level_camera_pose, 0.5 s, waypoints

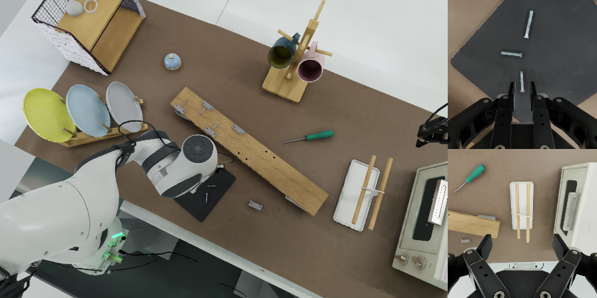R 490 598 148, 2 100 -7, 91 -5 -41, 88. L -63 941 153, -2 100 0, -99 -2 -16, 22. Camera 979, 0 97 25, 100 0 0
R623650287502600493591495459088 L484735288498600500401498484022

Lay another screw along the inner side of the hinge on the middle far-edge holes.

L484741289500600500402500479022
